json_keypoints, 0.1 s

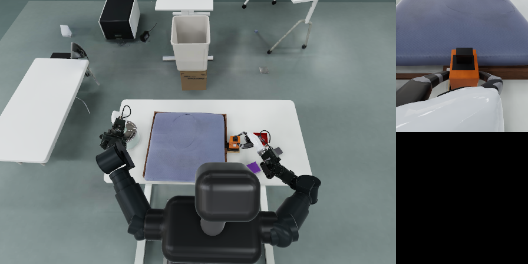R 506 -161 109, 3 86 -51, 100 -2 2, 39, tips 9 150 166, 7 204 172, -6 152 121, -27 157 118, -48 161 114. L 542 503 177, 4 26 -97, 99 -16 0, 48, tips 38 120 190, 41 181 195, 43 128 145, 61 132 143, 79 133 137. Camera -109 29 1241, 50 3 -86, 4 -100 -1
{"right": {"points": [502.2, -264.6, 170.5, 476.4, -160.8, 108.6, 535.5, -162.0, 110.1], "thumb": [9.1, 150.0, 166.1], "index": [7.1, 204.5, 172.4], "middle": [-5.7, 151.5, 121.2], "ring": [-27.3, 157.1, 117.9], "little": [-48.2, 160.9, 114.1]}, "left": {"points": [537.2, 471.9, 292.6, 575.9, 497.4, 176.8, 509.1, 508.0, 176.6], "thumb": [37.7, 120.0, 189.5], "index": [41.0, 180.8, 195.2], "middle": [42.9, 128.4, 145.5], "ring": [61.5, 132.3, 142.6], "little": [78.6, 133.3, 136.9]}}

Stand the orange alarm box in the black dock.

{"right": {"points": [500.6, -263.4, 166.6, 493.2, -160.1, 105.1, 513.2, -160.4, 105.4], "thumb": [9.1, 149.6, 166.3], "index": [7.1, 204.9, 172.4], "little": [-48.2, 160.9, 114.0]}, "left": {"points": [537.4, 471.9, 292.5, 578.7, 497.0, 176.7, 506.3, 508.6, 176.6], "thumb": [37.5, 120.9, 189.2], "index": [41.0, 180.3, 195.2]}}
